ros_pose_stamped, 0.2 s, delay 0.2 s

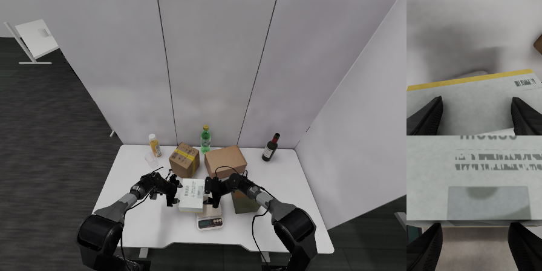R 303 13 119, 1 60 -80, 100 -2 -1, 60. L 306 142 118, 16 -44 -89, 98 -2 18, 61. Camera -42 19 956, 66 2 -75, 4 -100 1
right_pose: {position: {x: 0.3032, y: 0.0126, z: 0.1187}, orientation: {x: -0.679, y: -0.663, z: -0.223, w: 0.224}}
right_gripper: {position: 0.0603}
left_pose: {position: {x: 0.3061, y: 0.1419, z: 0.1184}, orientation: {x: 0.708, y: 0.665, z: -0.096, w: 0.219}}
left_gripper: {position: 0.0609}

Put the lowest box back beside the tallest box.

right_pose: {position: {x: 0.3102, y: 0.0897, z: 0.1163}, orientation: {x: -0.652, y: -0.683, z: -0.230, w: 0.236}}
right_gripper: {position: 0.0602}
left_pose: {position: {x: 0.3045, y: 0.1958, z: 0.1080}, orientation: {x: 0.690, y: 0.680, z: -0.104, w: 0.225}}
left_gripper: {position: 0.0598}
